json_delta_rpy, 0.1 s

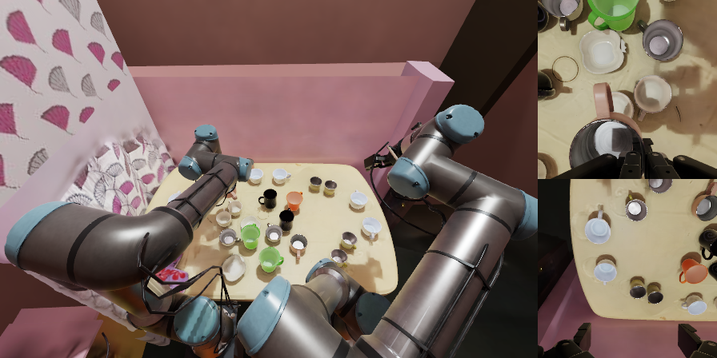R 376 -318 416, 48 1 -88, 0 100 1, 88. L 496 254 170, 0 0 -100, -45 89 0, 5. Camera -129 47 932, 67 0 -74, -1 -100 -1

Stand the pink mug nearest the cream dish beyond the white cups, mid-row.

{"left": {"position": {"x": 32.4, "y": -16.4, "z": -2.7}, "rotation": {"roll": 0.0, "pitch": 0.0, "yaw": -2.6}, "grip": 0.00}}
